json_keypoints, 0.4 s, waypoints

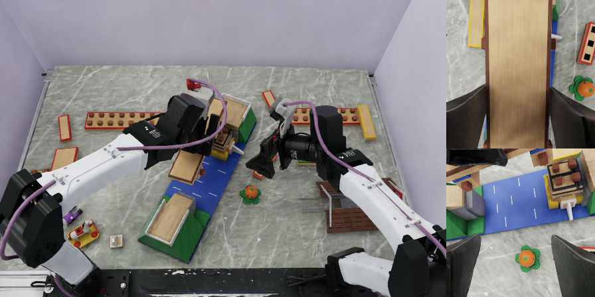R 276 -107 195, 41 82 -41, 82 -52 -23, 78. L 331 36 182, 68 -33 -66, -37 -92 8, 64. Camera -189 9 974, 52 -4 -85, -2 -100 3
{"right": {"points": [227.0, -205.1, 244.0, 235.4, -81.4, 206.3, 316.0, -132.4, 184.1]}, "left": {"points": [250.2, 75.9, 260.9, 315.5, -2.2, 184.8, 346.9, 75.2, 178.4]}}

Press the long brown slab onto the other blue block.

{"right": {"points": [226.9, -205.1, 244.1, 235.5, -81.3, 206.5, 316.0, -132.4, 184.3]}, "left": {"points": [248.6, 71.2, 225.6, 315.5, 11.0, 143.4, 333.7, 50.3, 140.8]}}
